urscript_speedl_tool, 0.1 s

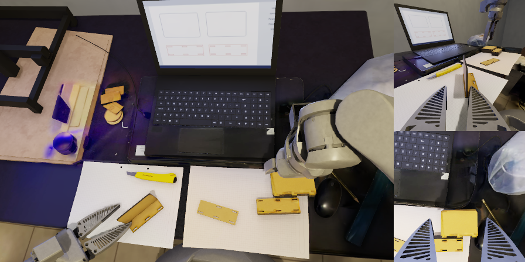R 123 727 222, 1 99 16, 100 -2 1, 115. L -321 793 130, 74 33 59, 61 5 -79, 50. Camera 812, -13 90 42, 99 15 0

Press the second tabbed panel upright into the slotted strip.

speedl(in_tool([-0.025, 0.017, 0.042, 0.03, -0.13, 0.04]), a=5) # right
rq_move(11) # right
speedl(in_tool([0.000, 0.000, 0.000, 0.00, 0.00, 0.00]), a=5) # left
rq_move(148) # left
